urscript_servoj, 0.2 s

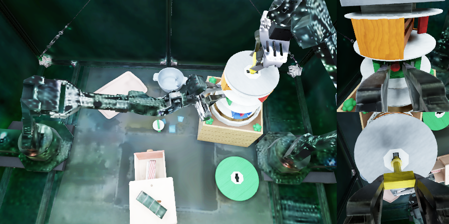R joints -39 -7 -28 2 126 147, 157 -249 422, -1 -1 -100, -100 6 1, 42. L joints 10 28 -5 -22 -25 21, 138 -190 277, 30 -96 0, -96 -30 -1, 19. Camera -232 -27 927, 41 2 -91, 5 -100 1
servoj([-0.6809, -0.1308, -0.4921, 0.0293, 2.1922, 2.5674]) # right
rq_move(84) # right
servoj([0.1729, 0.4818, -0.0838, -0.3883, -0.4388, 0.3614]) # left
rq_move(179) # left

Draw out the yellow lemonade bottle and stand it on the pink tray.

rq_move(255) # right
servoj([0.1749, 0.4819, -0.0841, -0.3881, -0.4380, 0.3654]) # left
rq_move(175) # left
